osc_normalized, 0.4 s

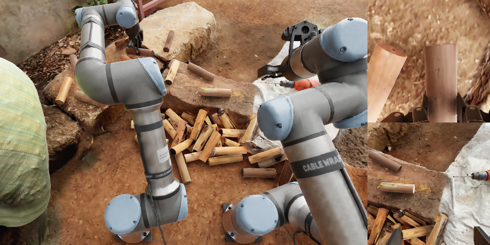R 377 -273 440, 50 -1 -87, 0 -100 1, 88. L 797 254 169, -3 -8 -100, 96 -28 0, 36. Camera -96 20 964, 50 0 -86, 0 -100 0

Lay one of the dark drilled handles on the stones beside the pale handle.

[0.000, 0.000, 0.000, 0.000, 0.000, 0.000, -1.00, -0.290, 0.168, 0.204, -0.229, -0.348, -0.353, 1.00]
